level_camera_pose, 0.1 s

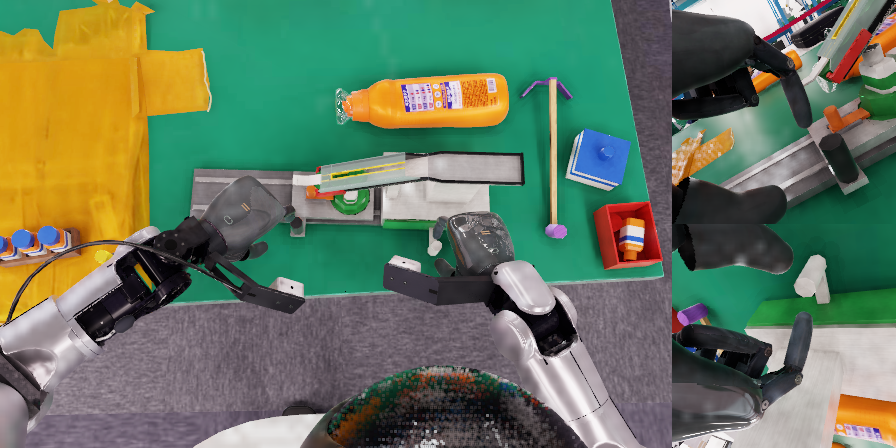R 161 912 191, -26 95 16, -7 -18 98, 31, tips 26 123 117, 34 126 151, 23 95 76, -2 102 77, -25 106 74. L -93 897 215, 18 97 17, -65 25 -72, 46, tips 48 -118 122, 49 -138 149, 20 -97 66, 0 -104 68, -17 -108 66. Camera 985, 0 97 24, 100 0 0
R540728298474595516493482598031t500500500i500500500m500500500r500500500l500500500 L477724304518597517435525428046t500500500i500500500m500500500r500500500l500500500

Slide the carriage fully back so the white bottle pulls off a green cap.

R546719295478597507466486593047t500497506i500503501 L480725305518597518433526430050
